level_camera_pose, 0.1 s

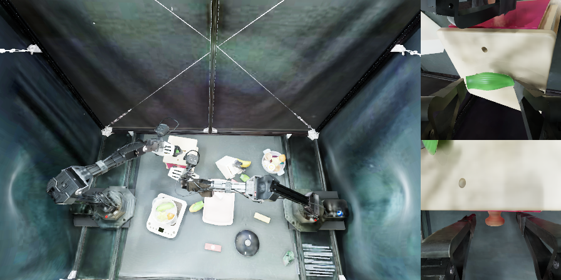R -149 1185 388, -34 75 57, 86 49 -13, 50. L -156 1106 463, 54 79 29, -83 45 34, 58. Camera 1244, 1 90 43, 100 -1 0
R463796347466575557586549487050 L461776366554579529417545534058

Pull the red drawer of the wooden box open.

R463796347466575557586549487044 L460777365554580528417544533018
